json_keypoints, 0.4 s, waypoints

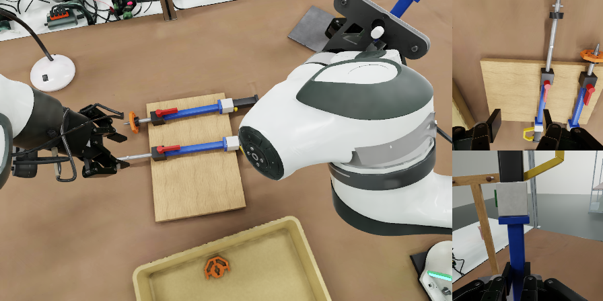R 442 -334 401, 55 -80 -25, -83 -56 -4, 18. L 415 163 213, 0 -37 -93, 100 -1 0, 56. Camera 156 3 778, 35 -8 -93, -24 -97 0
{"right": {"points": [375.7, -238.8, 430.2, 457.8, -323.7, 401.6, 426.1, -345.1, 400.0]}, "left": {"points": [415.3, 207.8, 324.6, 453.0, 162.4, 213.4, 376.9, 163.4, 213.3]}}

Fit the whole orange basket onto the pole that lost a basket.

{"right": {"points": [379.5, -272.5, 389.7, 459.1, -361.7, 375.1, 443.0, -373.8, 375.0]}, "left": {"points": [415.3, 207.9, 324.6, 453.1, 162.4, 213.4, 376.7, 163.5, 213.3]}}
